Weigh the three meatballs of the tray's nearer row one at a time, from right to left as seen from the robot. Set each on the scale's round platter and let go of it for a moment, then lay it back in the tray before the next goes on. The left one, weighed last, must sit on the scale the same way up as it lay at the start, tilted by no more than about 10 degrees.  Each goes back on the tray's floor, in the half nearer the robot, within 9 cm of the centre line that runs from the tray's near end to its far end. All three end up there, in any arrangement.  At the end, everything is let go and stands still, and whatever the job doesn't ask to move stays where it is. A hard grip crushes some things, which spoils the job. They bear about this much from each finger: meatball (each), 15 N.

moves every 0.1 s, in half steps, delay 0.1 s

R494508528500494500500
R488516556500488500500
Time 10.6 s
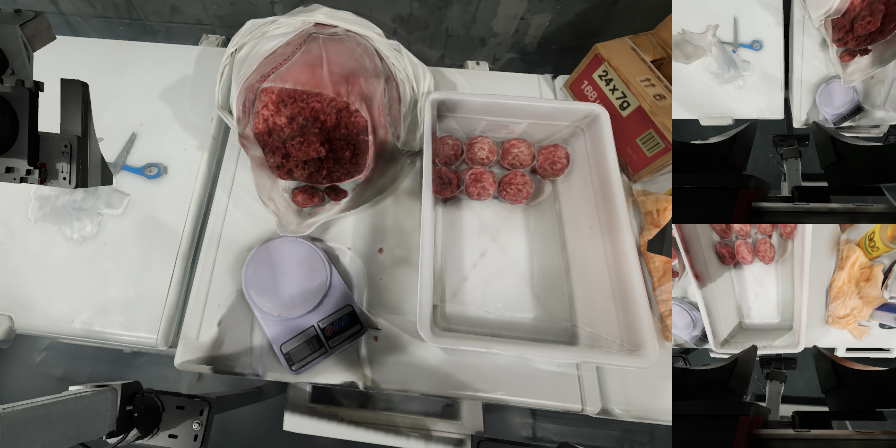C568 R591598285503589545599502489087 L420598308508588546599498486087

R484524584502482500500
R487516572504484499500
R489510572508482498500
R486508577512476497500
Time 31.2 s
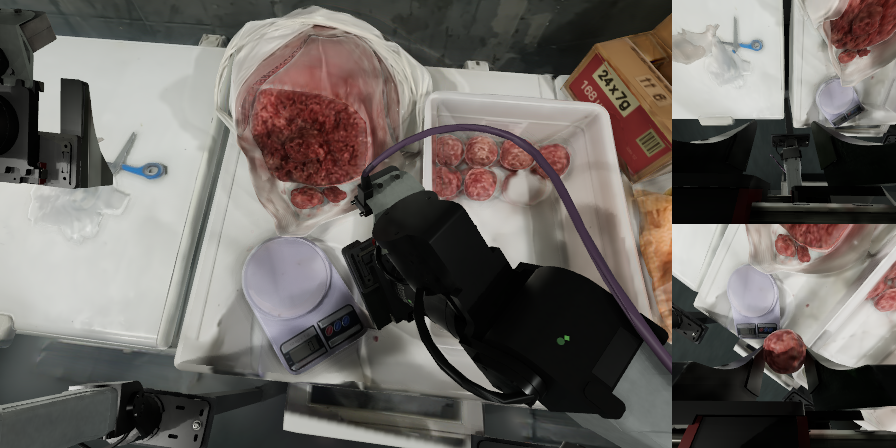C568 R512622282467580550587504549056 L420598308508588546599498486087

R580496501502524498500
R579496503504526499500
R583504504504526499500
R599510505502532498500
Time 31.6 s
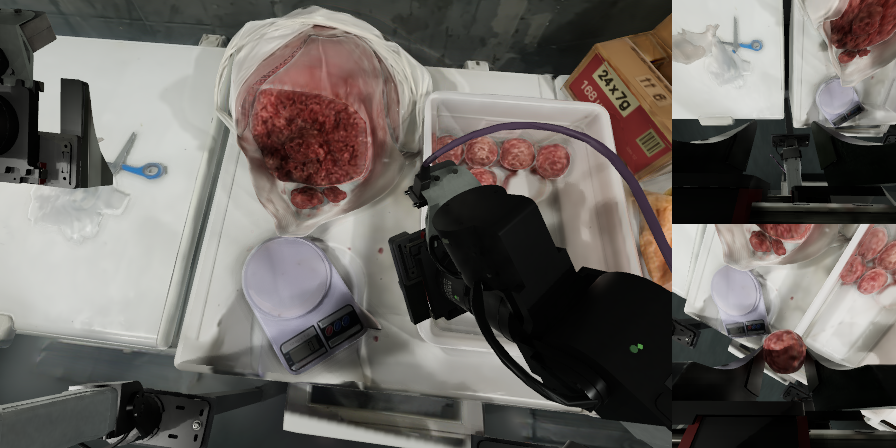C568 R524621283473580554592505539056 L420598308508588546599498486087

R581506505503526497500
R574512502504524499500
R580522503503526497500
R595530505503530497500
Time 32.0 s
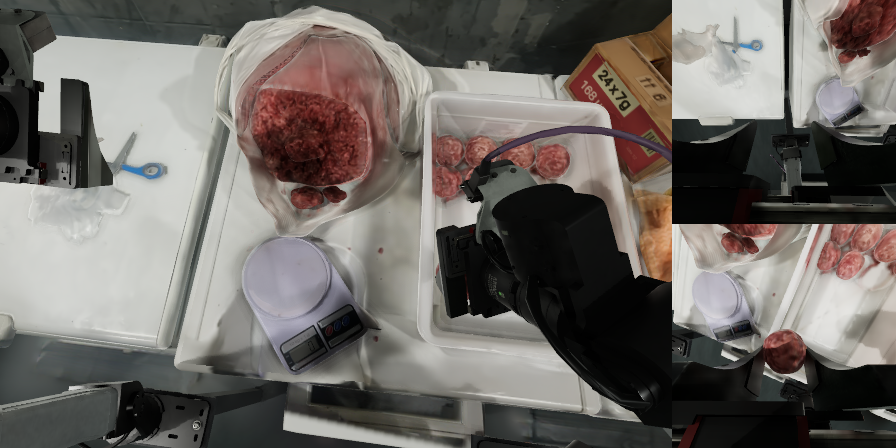C568 R536622284481580557596505526056 L420598308508588546599498486087

R569520507506522499500
R561524507508520498500
R562532511510518500500
R574542512510522500500
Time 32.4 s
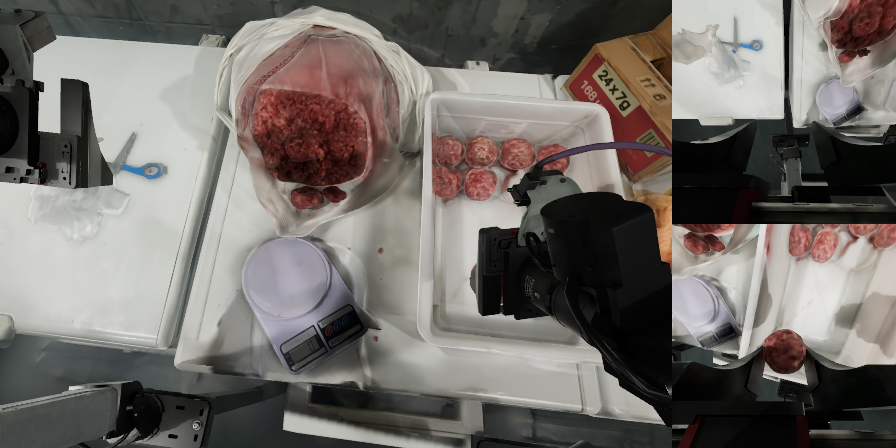C568 R549626283490581557599504512056 L420598308508588546599498486087

R557528516510516500500
R545530519513512501500
R546540521515512501500
R559556516515516501500
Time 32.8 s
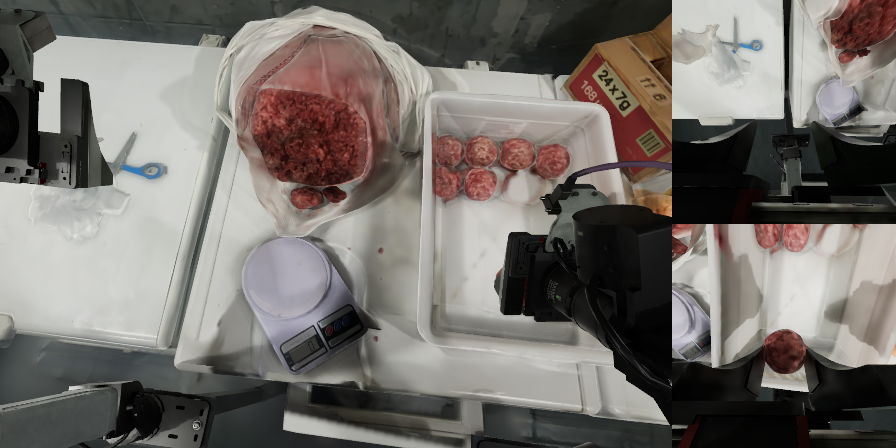C568 R559633283498582557600502500056 L420598308508588546599498486087

R545538517514510499500
R537538520516506498500
R534542525518504500500
R545560519516506498500
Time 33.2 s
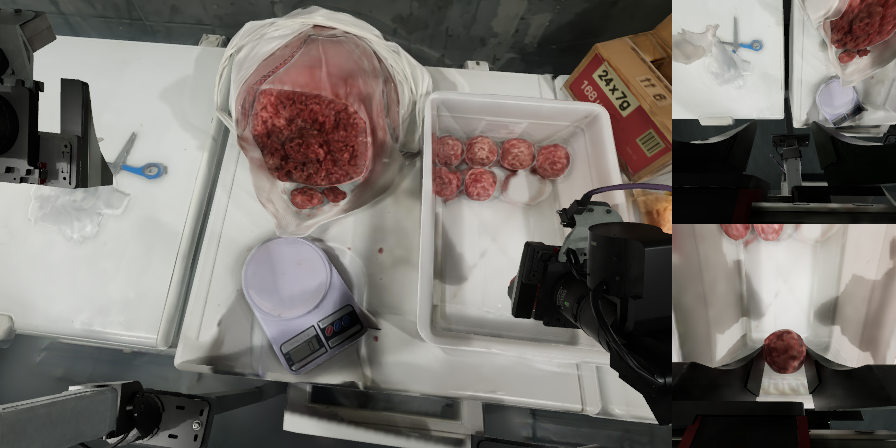C568 R568642282504582557600501492056 L420598308508588546599498486087

R535544519514504499500
R529542522512498499500
R526540525510496500500
R527552521504496499500
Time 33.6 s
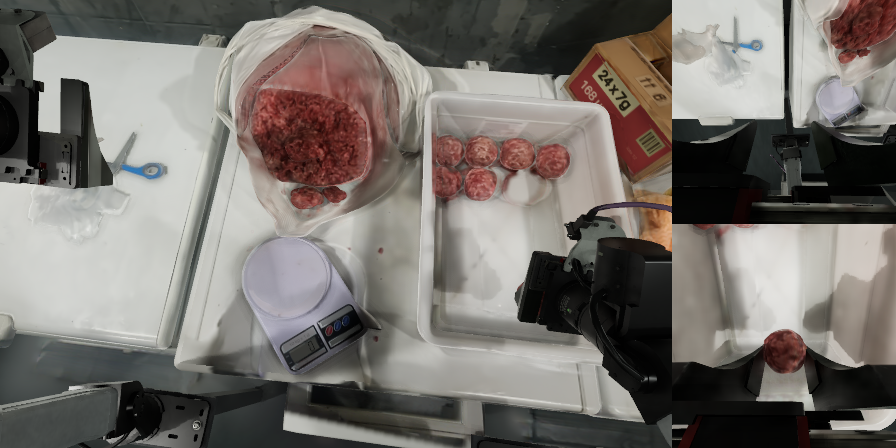C568 R574651282507582557599501487056 L420598308508588546599498486087

R520548514502494498500
R511540512502494500500
R505534511500494500500
R502532508498496500500
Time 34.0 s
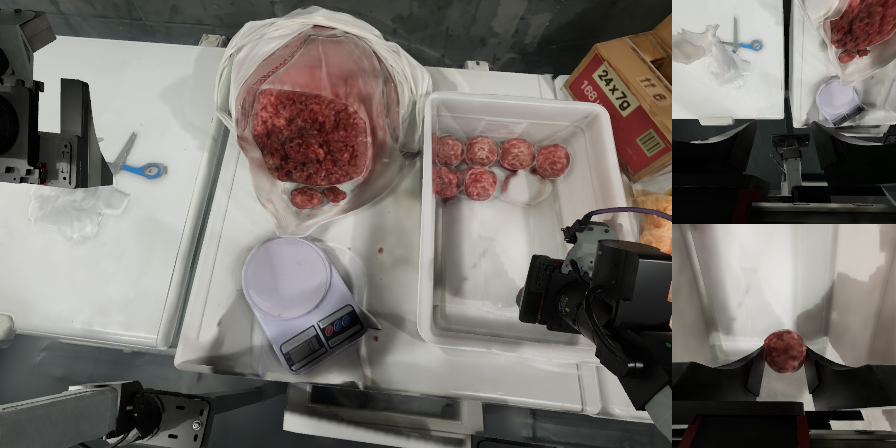C568 R578658282507584554599500488056 L420598308508588546599498486087

R501532504498496500500
R501528504498498500500
R500526502
R502526502498498500500
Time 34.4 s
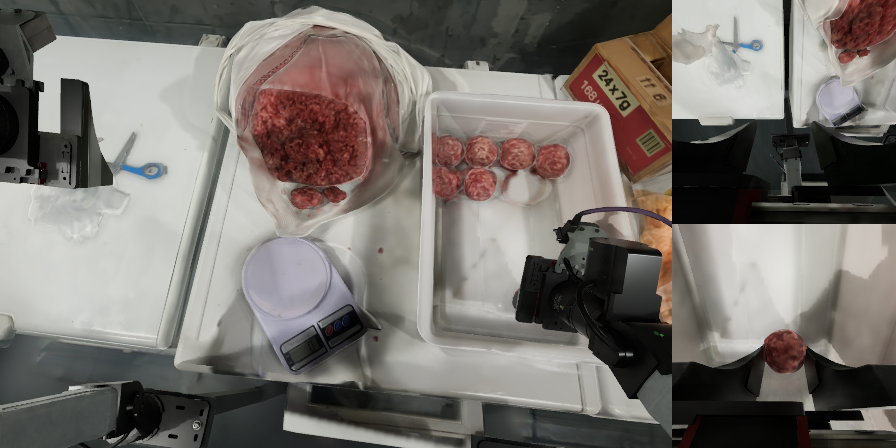C568 R578662282506586550599500489056 L420598308508588546599498486087

R502526500498498500500
R502524500
R502518500
R502514502
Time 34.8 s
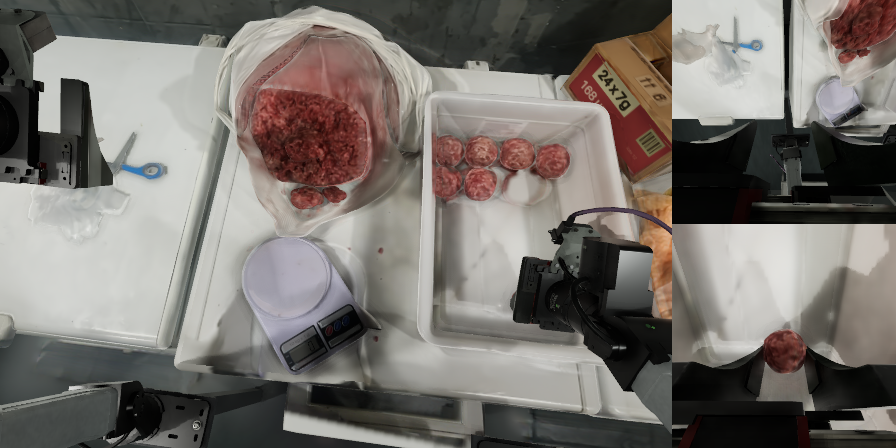C568 R578664282506588548599500489056 L420598308508588546599498486087

R502512502
R500512502
R500512500
R500510500
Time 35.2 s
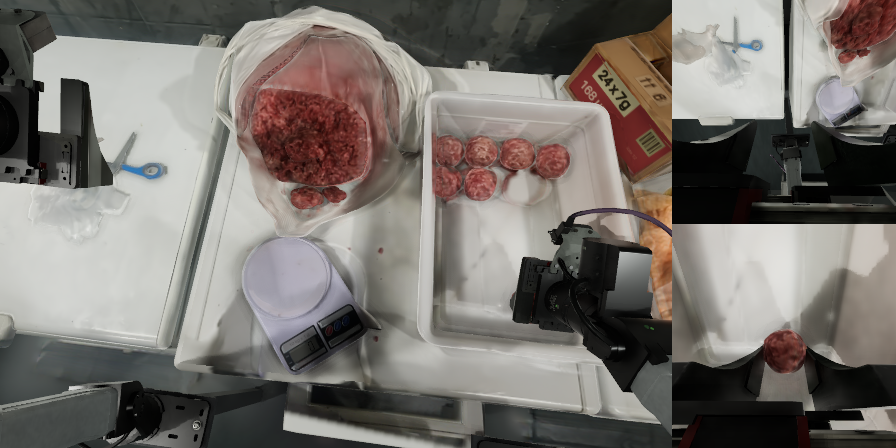C568 R578665282506588548599500489056 L420598308508588546599498486087

R501504504
R501500504
hold
hold
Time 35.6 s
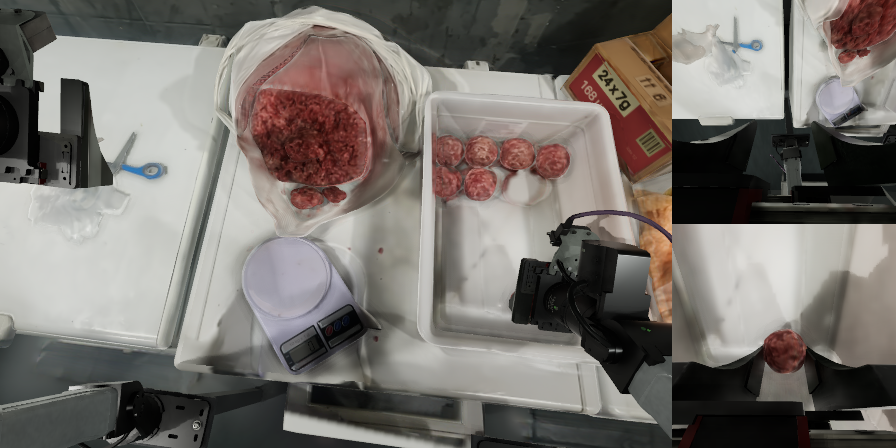C568 R578666282505587549599500490056 L420598308508588546599498486087

hold
hold
R500500498498500500522
R500500498498500500522
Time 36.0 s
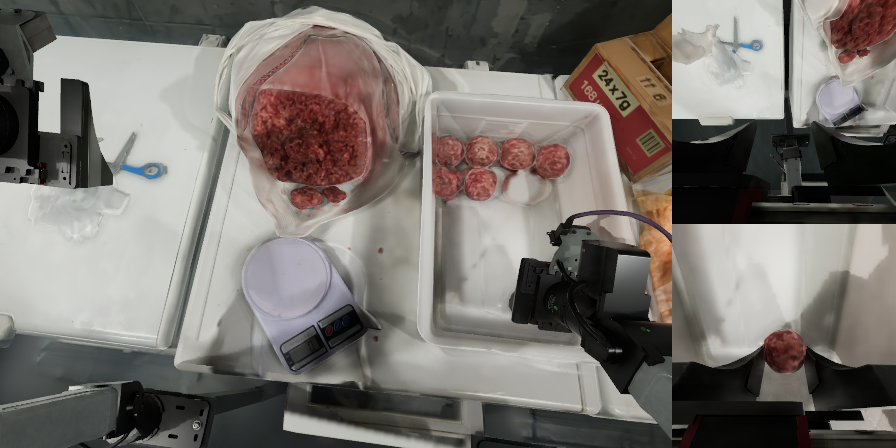C568 R578666282505587549599500490060 L420598308508588546599498486087

R500500498498500500514
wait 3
R500476500506500499500
R500450500514500499500
R495422526520496498500
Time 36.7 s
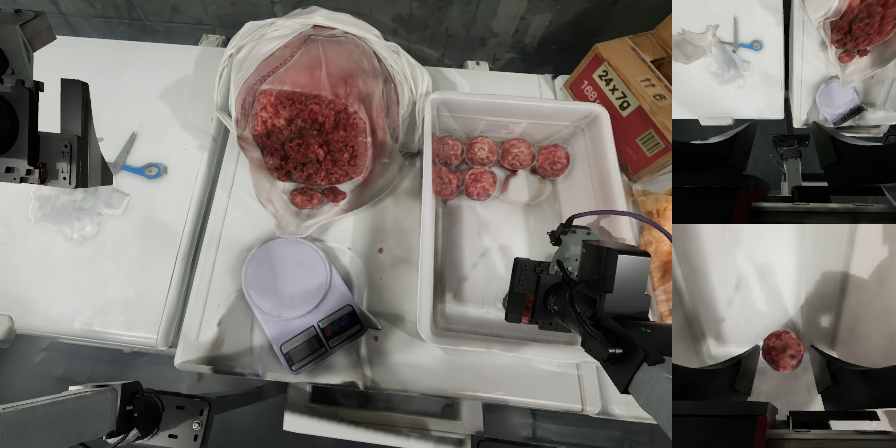C568 R578665282505586550599500490077 L420598308508588546599498486087

R491404551522490497500
R485422573512478497500
R479448580503466497500
R478480556495466497500
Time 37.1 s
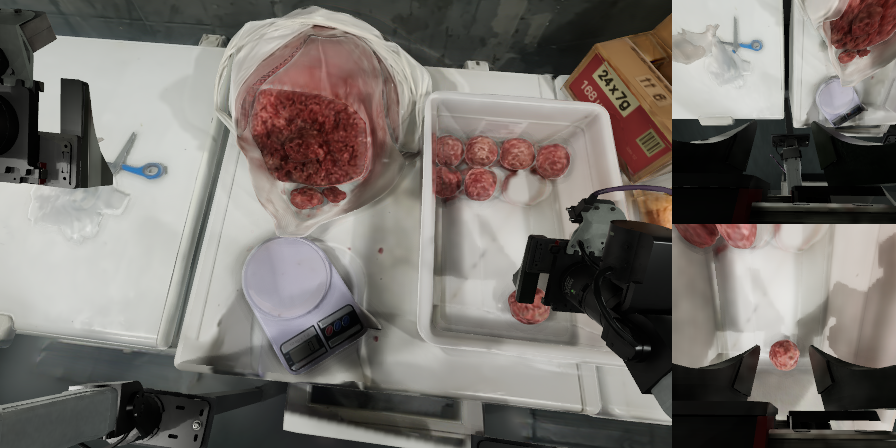C568 R578652292504580560600500494077 L420598308508588546599498486087

R475490553495460497500
R474486559497454497500
R473482574500450498500
R472484576500446498500
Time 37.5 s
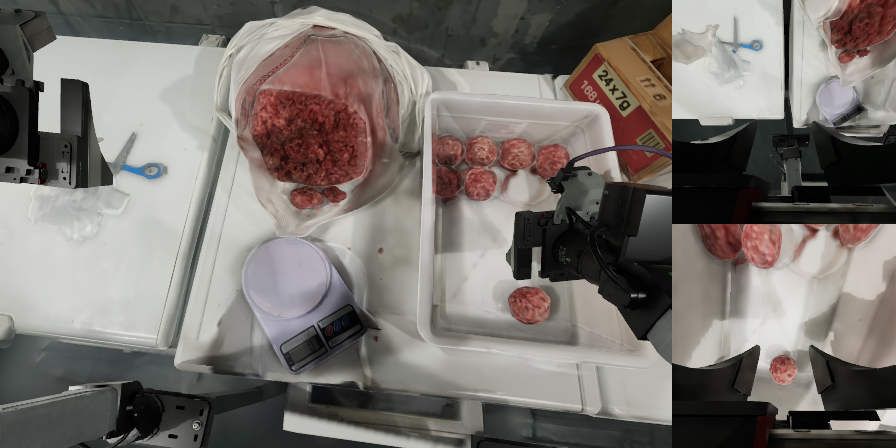C568 R575651302494582558599498513077 L420598308508588546599498486087

R471488572500444500500
R472490570498444500500
R472494570496444501500
R475494563494448501500
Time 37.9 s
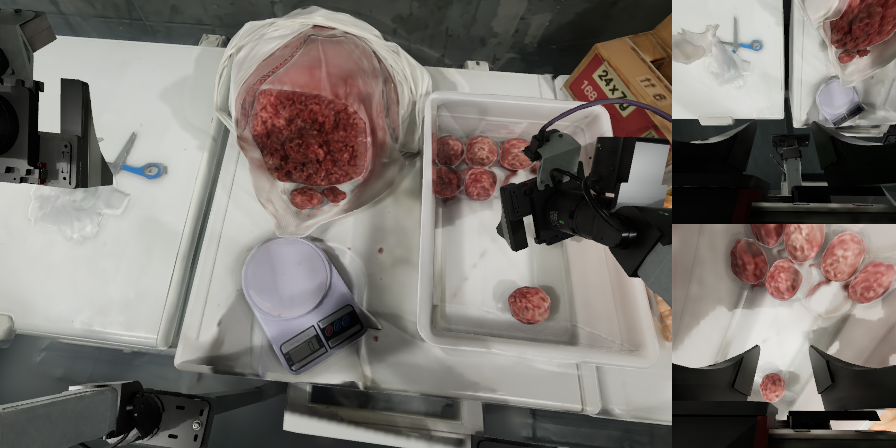C568 R572650315480582554593498538077 L420598308508588546599498486087

R477498544494458501500
R480502529495468503500
R480504521493474504500
R482504522493478504500
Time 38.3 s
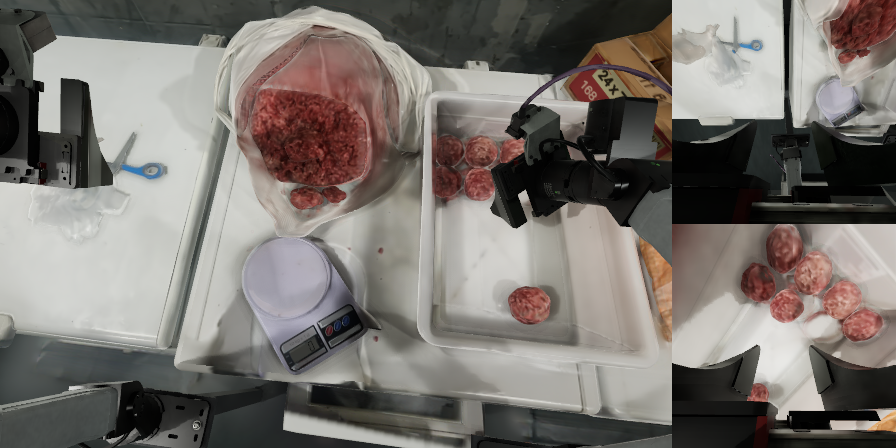C568 R570650325470582549584497555077 L420598308508588546599498486087

R484504520495482503500
R485506514495486503500
R486504509495488503500
R486504509495488503500
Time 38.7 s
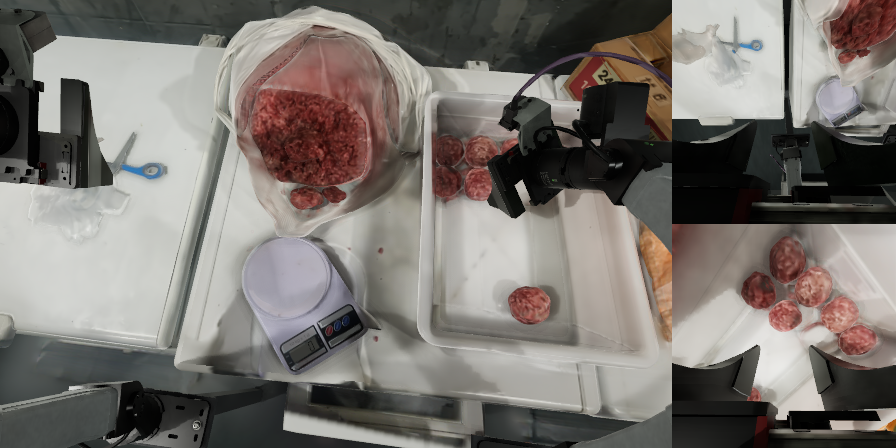C568 R569650330467582547579498561077 L420598308508588546599498486087

R484504510495488503500
R484504510493488504500
R485504505493490504500
R485504499493492504500
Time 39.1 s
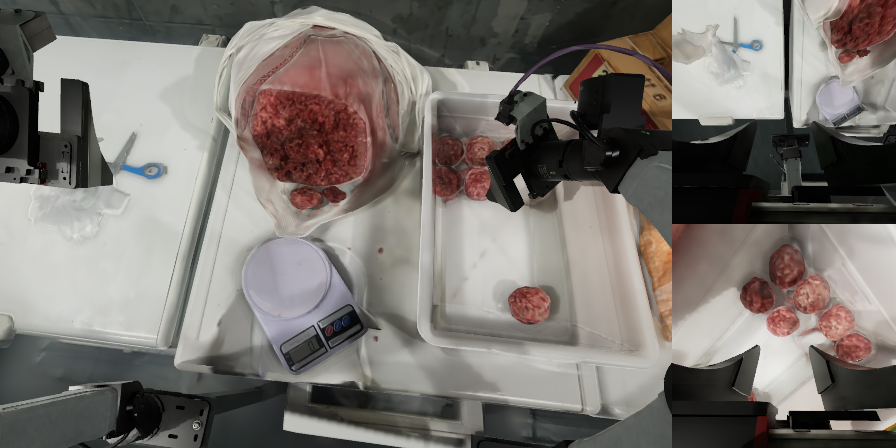C568 R568650333465582545577498564077 L420598308508588546599498486087

R486504493493494504500
R486502493495496503500
R487502495495496503500
R487502495495496503500
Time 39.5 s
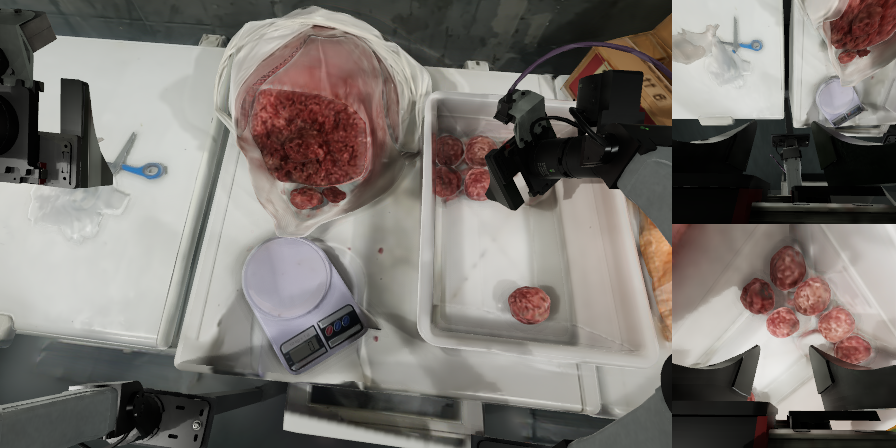C568 R568650333464582544576498565077 L420598308508588546599498486087

R491502496
R493504495
R495502495
hold
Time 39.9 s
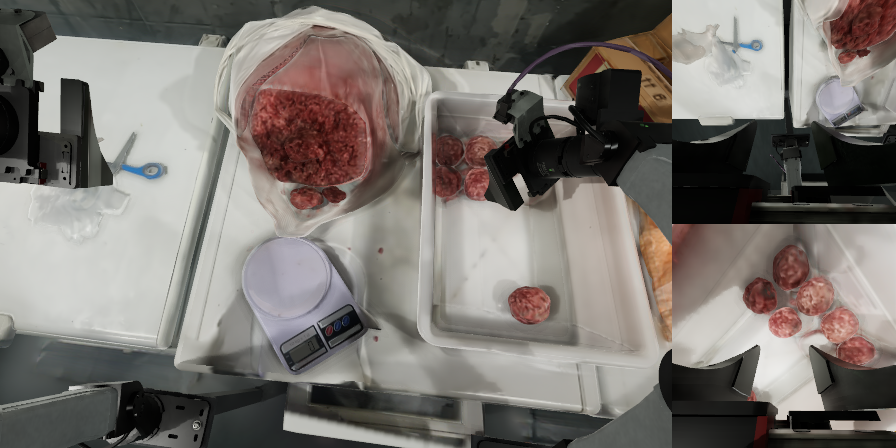C568 R568651332463583542576501566077 L420598308508588546599498486087

hold
hold
hold
R492526510
R489546517
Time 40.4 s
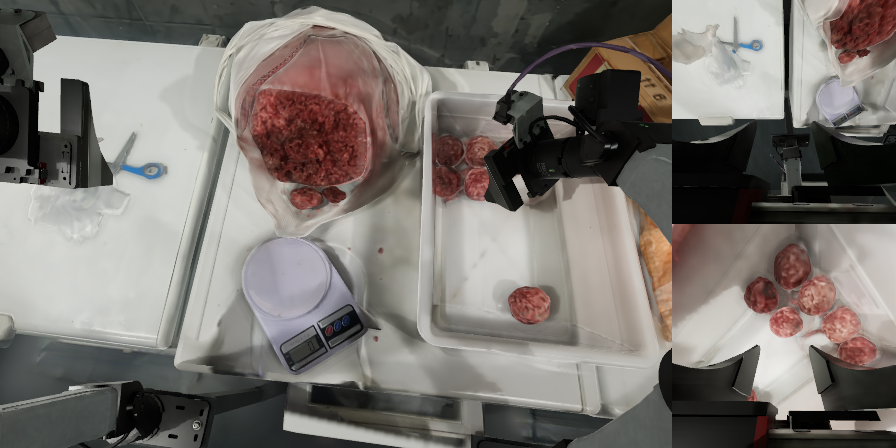C568 R567651332462583541575501566077 L420598308508588546599498486087

R487560523
R492548520
R494540518
R496536517506504499500
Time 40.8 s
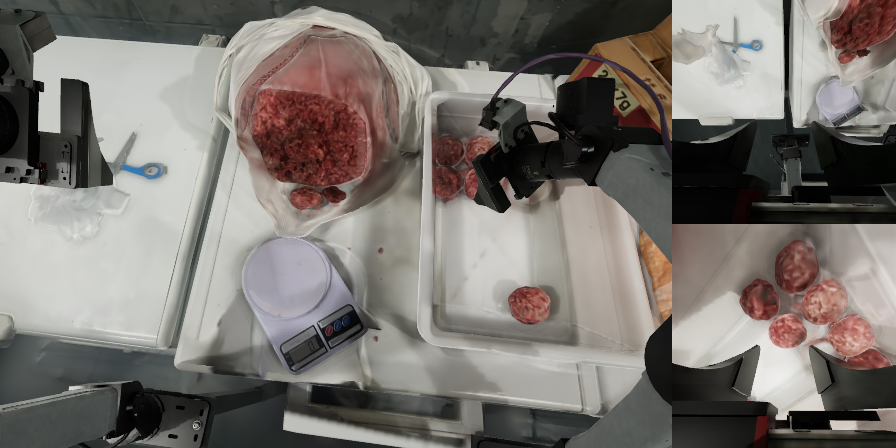C568 R565658334462583539574502567077 L420598308508588546599498486087

R496538517504504499500
R496540511
R498536509502506500500
R500532508502506500500
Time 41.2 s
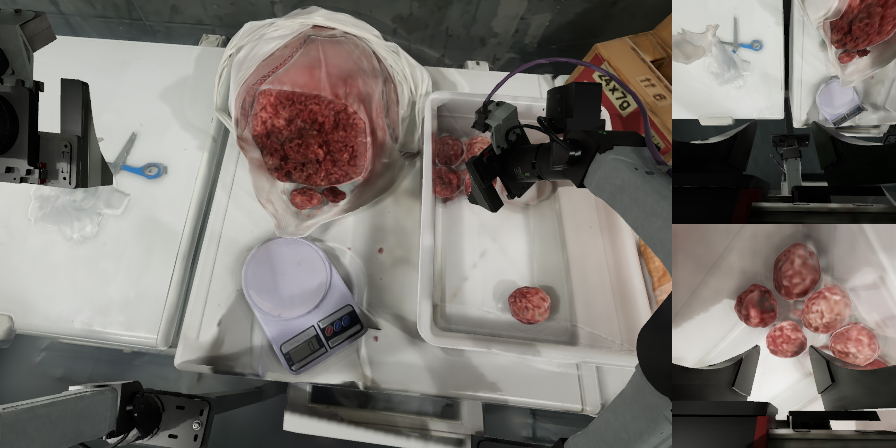C568 R564661336461583540573501568077 L420598308508588546599498486087

R500530508502506500500
R498532509502506498500
R497532507500506498500
R501526504500506498500
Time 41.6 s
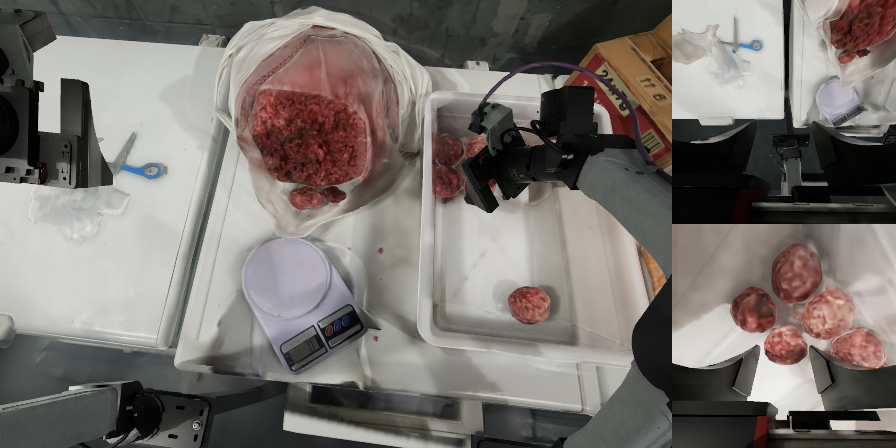C568 R563664337461582541573501568077 L420598308508588546599498486087

R505522503500508498500
R507514503502508498500
R509514502502508498500
R508514500502508498500
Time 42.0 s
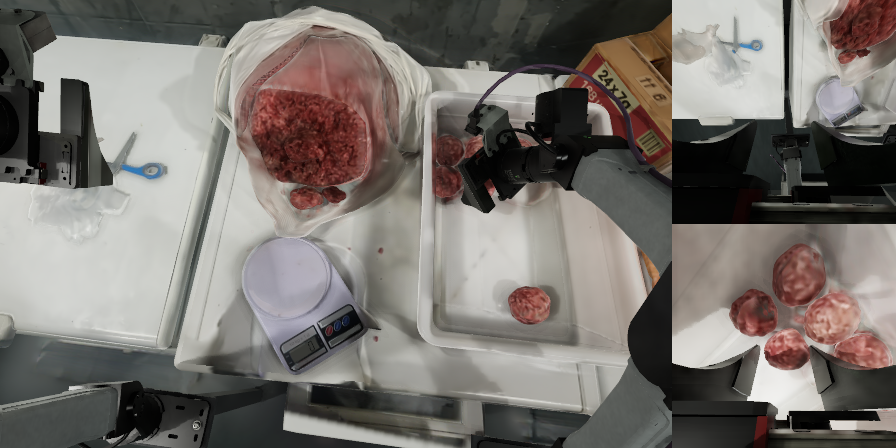C568 R562665338461582540573502568077 L420598308508588546599498486087

R508514500500506498500
R508510500500506498500
R507504503
R507504503
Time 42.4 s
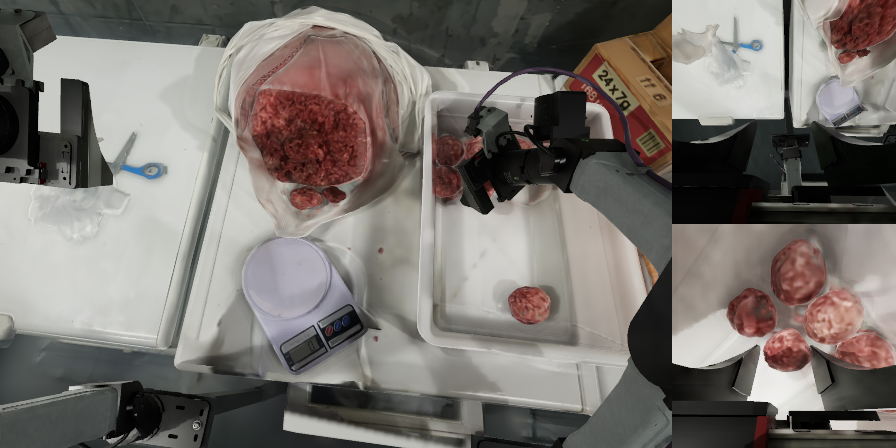C568 R562666337461582541574501567077 L420598308508588546599498486087

R506504499
hold
hold
hold
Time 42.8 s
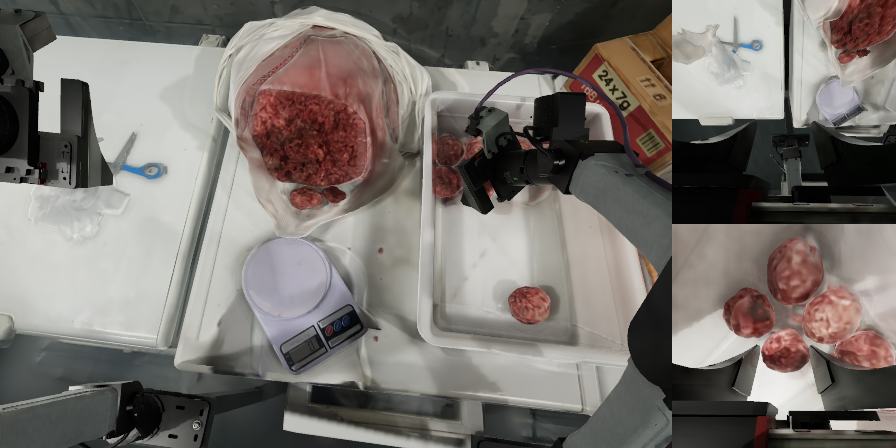C568 R563667338462583542575501566077 L420598308508588546599498486087

hold
R500500500500500500495
R500500500500500500495
R500500500500500500493
R500500500500500500493
R500500498500500500493
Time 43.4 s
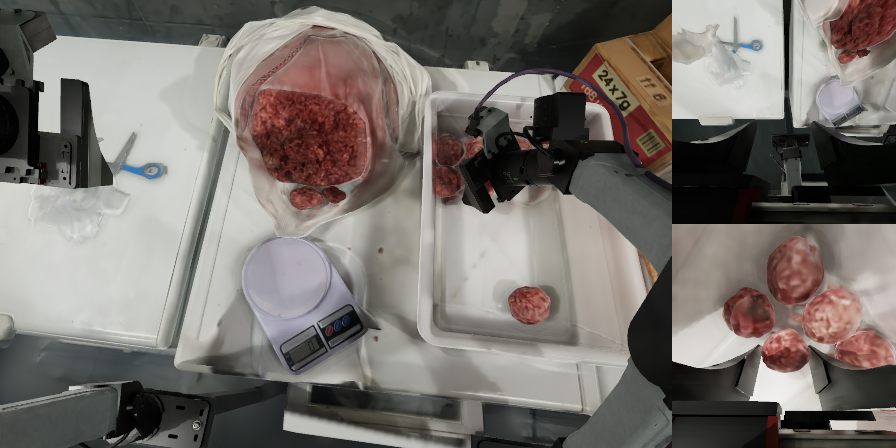C568 R563667338462583542575501566070 L420598308508588546599498486087

R500500500500500500493
R500500498500500500493
R498500498498500500493
R497500497498500500493
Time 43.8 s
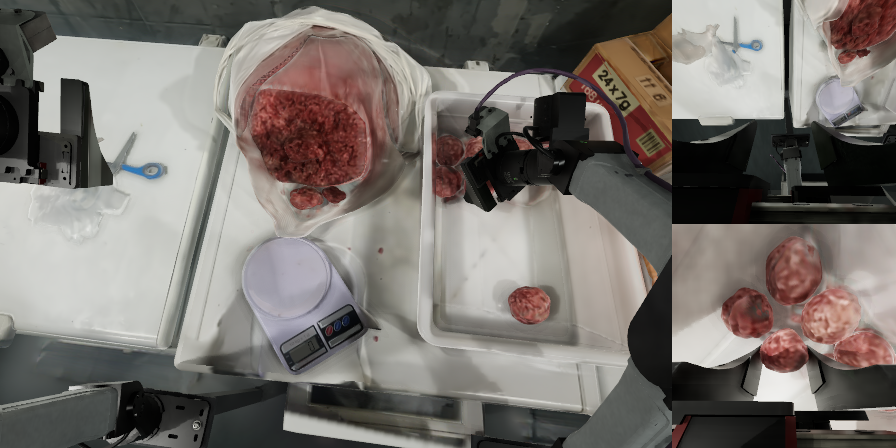C568 R563667338463583542575500566062 L420598308508588546599498486087

R499500496498500500493
R500500498498500500493
R499500496498500500493
R499500496498500500493
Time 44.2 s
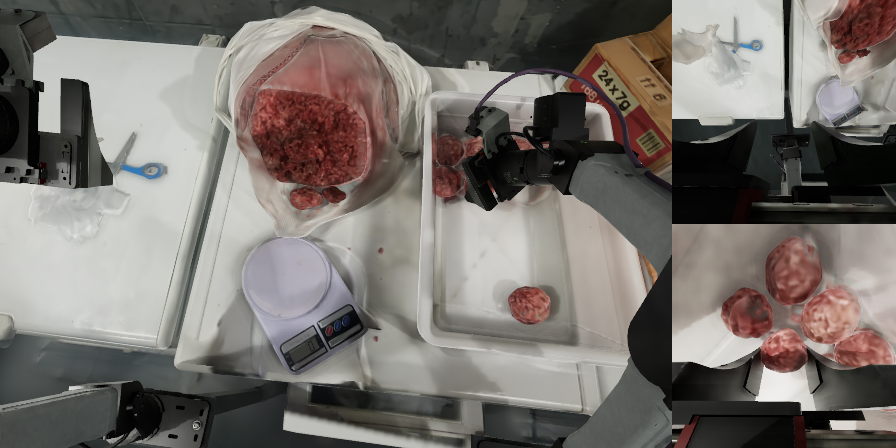C568 R563667338463583542575500566058 L420598308508588546599498486087

R500500498498500500495
R500500498498500500506
R500474498504500501500
R498448498511500502500
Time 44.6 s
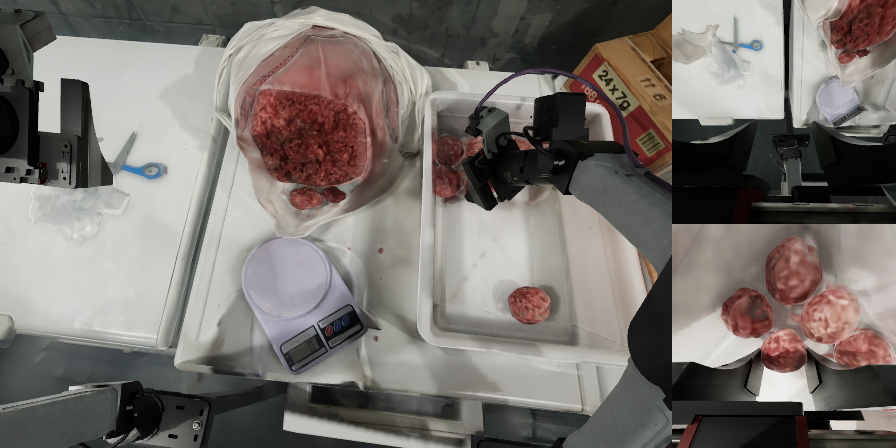C568 R563667338463583542575500566057 L420598308508588546599498486087

R493404495517500502500
R486358493523498503500
R474322493523498503500
R473354500521498502500
R460356496517498502500
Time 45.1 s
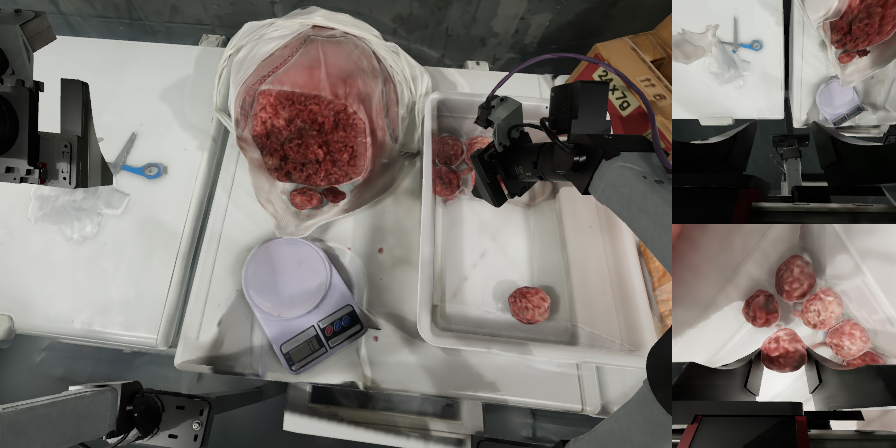C568 R562654335463581546576498565057 L420598308508588546599498486087

R442368480511498502500
R425358465509500502500
R418362463513502503500
R422374462515504503500
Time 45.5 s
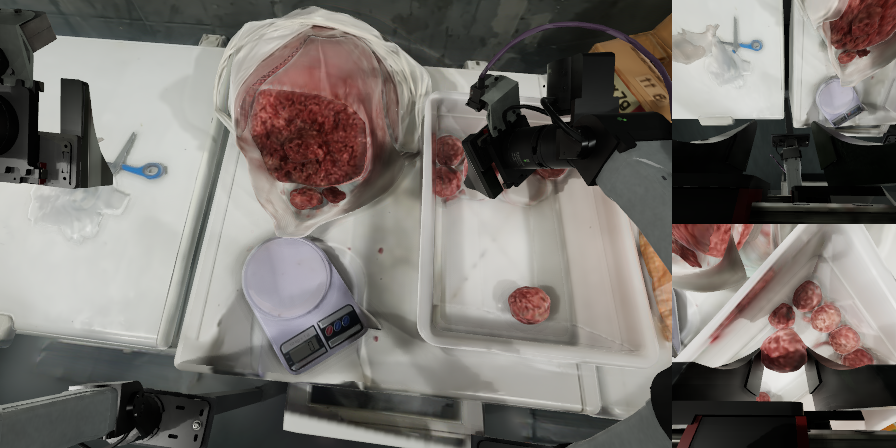C568 R552640332461580545574499567057 L420598308508588546599498486087

R433396464513506503500
R459420480513506501500
R455430483513506503500
R446428479515508503500
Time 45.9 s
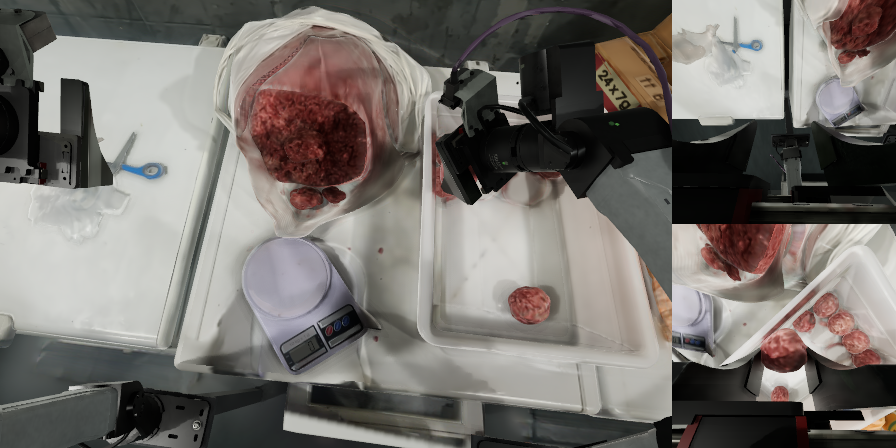C568 R541632325460580544574500567057 L420598308508588546599498486087

R430424472517506504500
R444426478519504504500
R446436477517506504500
R445450475515508505500
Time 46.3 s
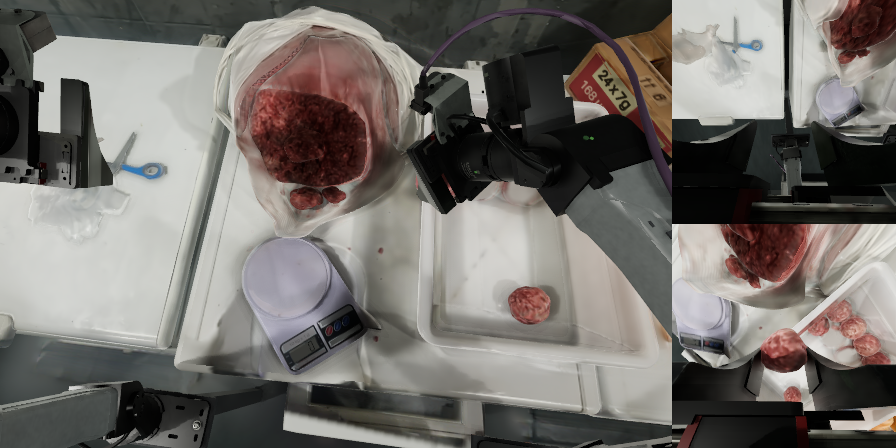C568 R530628320459580544574501567057 L420598308508588546599498486087

R436456471513508505500
R446458477515506505500
R445454483518508506500
R443454484518510508500
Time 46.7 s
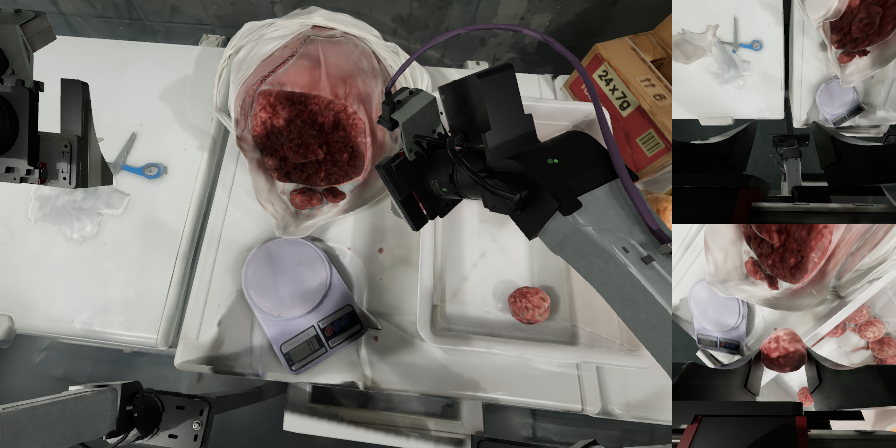C568 R520628313459581542574502567057 L420598308508588546599498486087

R430454481521508510500
R440450489521506510500
R441452491521508512500
R438454495521510512500
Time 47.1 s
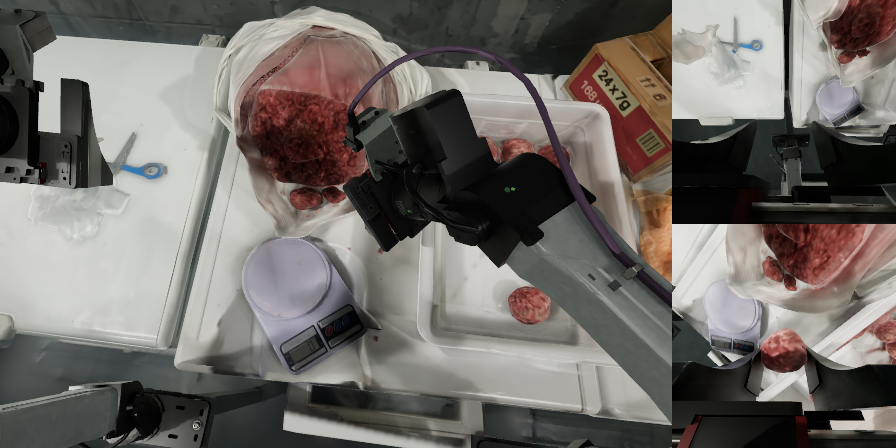C568 R511629307460582541574502567057 L420598308508588546599498486087

R426458492521510512500
R437458493519506512500
R436466498519508512500
R431476501517510513500
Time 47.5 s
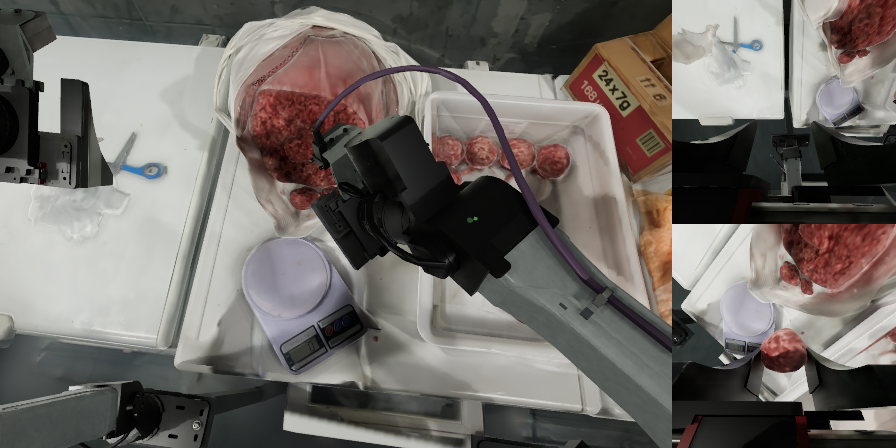C568 R501629301460581542575502567057 L420598308508588546599498486087

R420484499517510513500
R429486501517506511500
R429494505515508513500
R426496510517510513500
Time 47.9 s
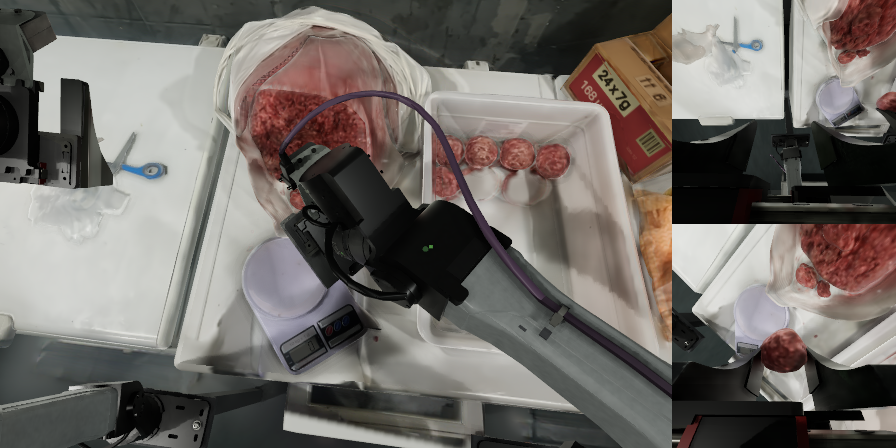C568 R492631296460581543575503566057 L420598308508588546599498486087

R416504508517510513500
R428498508515506513500
R433506513516506515500
R435510523518508517500
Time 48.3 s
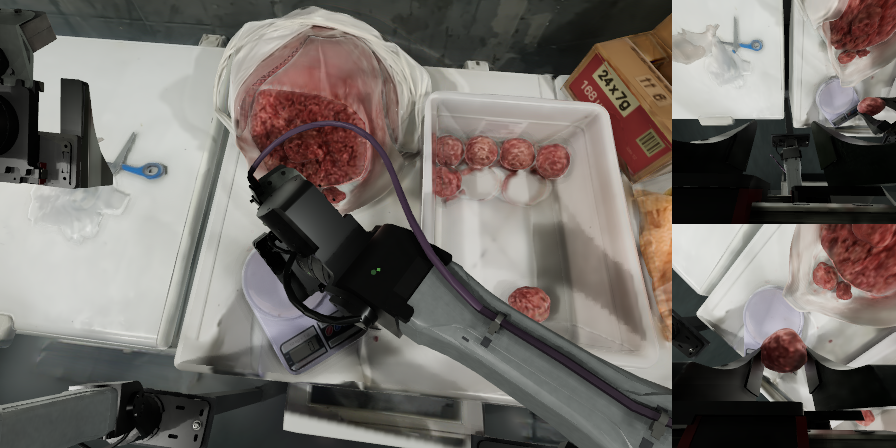C568 R483637292460581542575503566057 L420598308508588546599498486087

R429528522518508515500
R442524515515506511500
R452530517512504508500
R463522527510504506500
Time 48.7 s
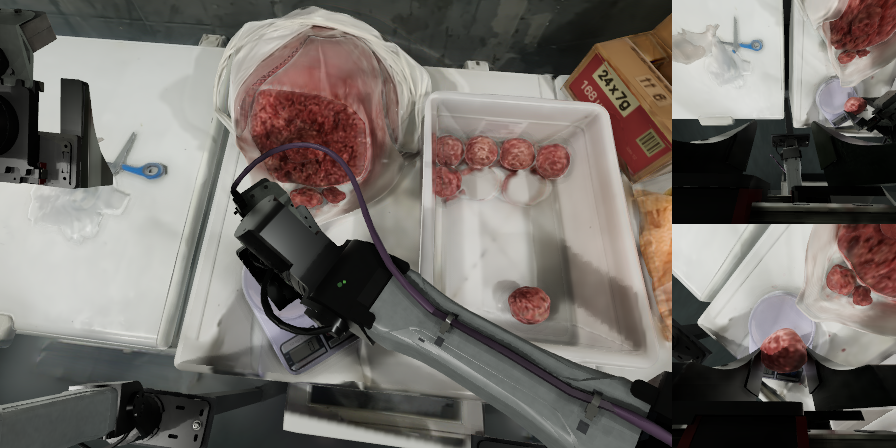C568 R477645291460581543576503564057 L420598308508588546599498486087

R464524533510506506500
R467518528509504504500
R471504525511504506500
R473488524512502508500
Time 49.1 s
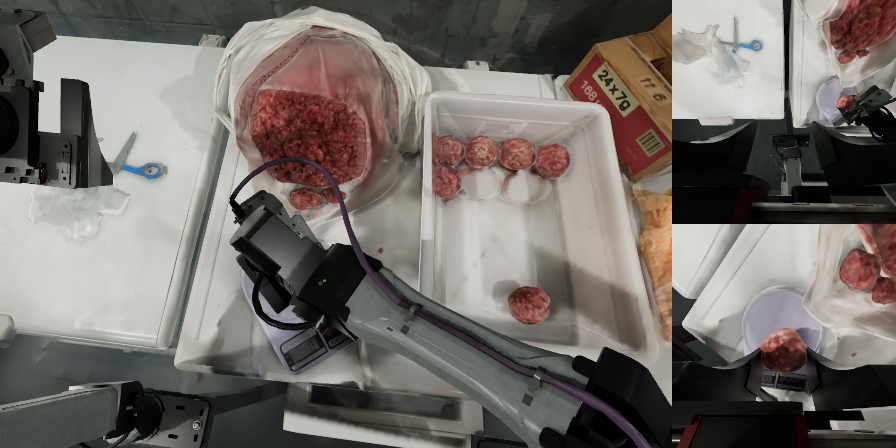C568 R476655291464584541577502564057 L420598308508588546599498486087

R475484524512502508500
R474486522512502508500
R476488522512502508500
R476488522511502506500
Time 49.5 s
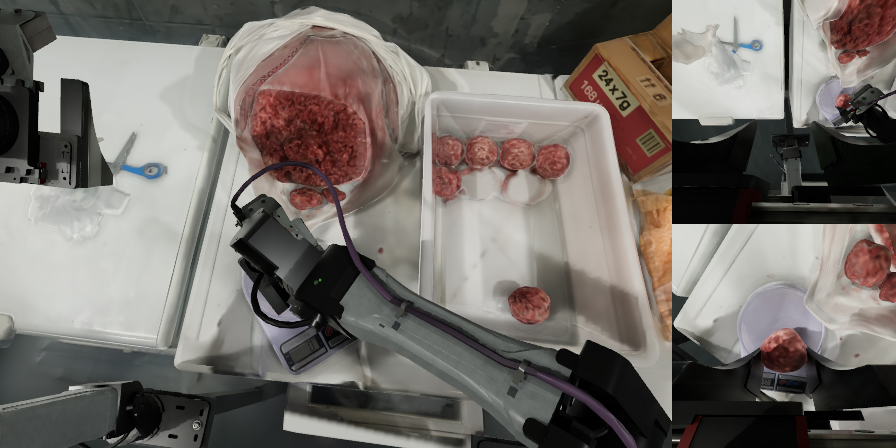C568 R476658291466585540577501564057 L420598308508588546599498486087

R478488521511502506500
R480494519509502504500
R478494519509502504500
R478494519511502504500
R480494519511502504500
R480494519511502506500
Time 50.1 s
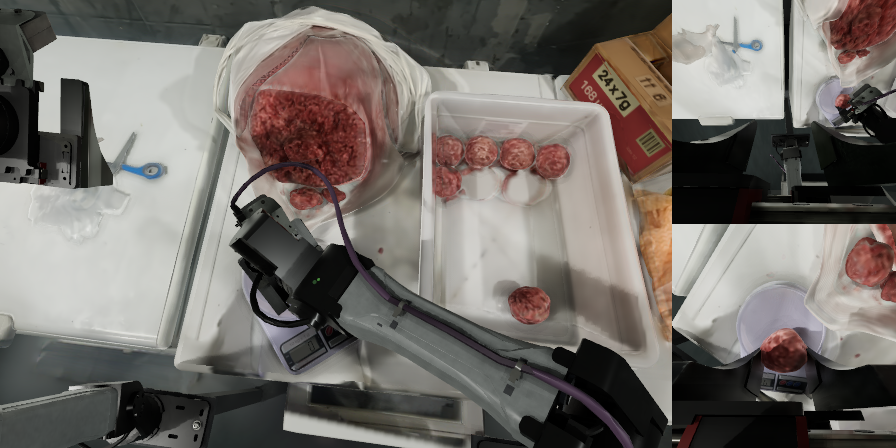C568 R476658291466586540577501563057 L420598308508588546599498486087

R480494519510502506500
R480494519510502506500
R480494519510502506500
R480494519510502506500
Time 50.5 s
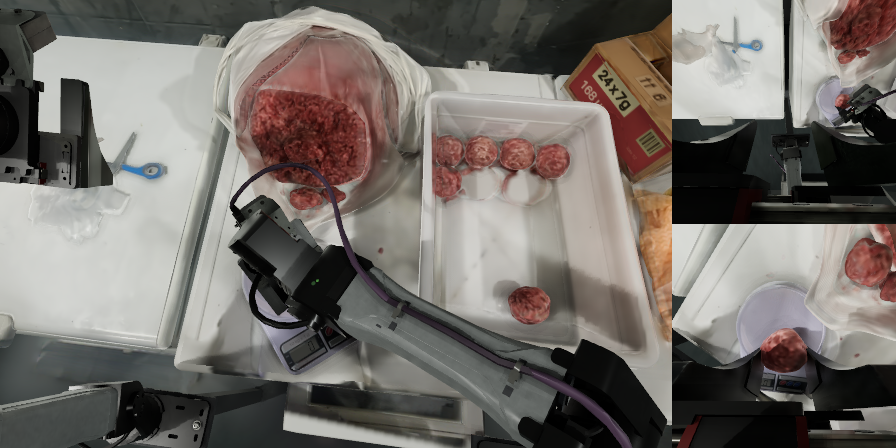C568 R476658291467585540577500563057 L420598308508588546599498486087

R480494519508502507500
R480494519508502507500
R482494518508500507500
R487496513508500507500
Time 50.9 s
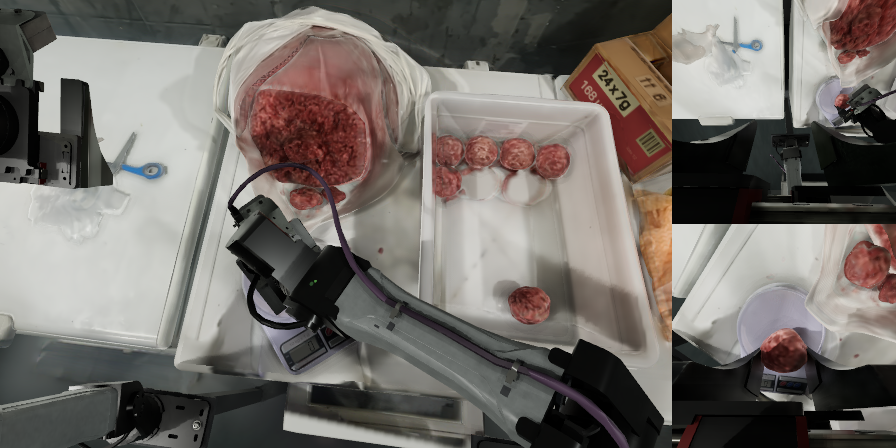C568 R475658292467585541578500563057 L420598308508588546599498486087

R492496508508500507500
R497498505508500507500
R500500500508500507500
R504500499506500507500
R502498500505500505521
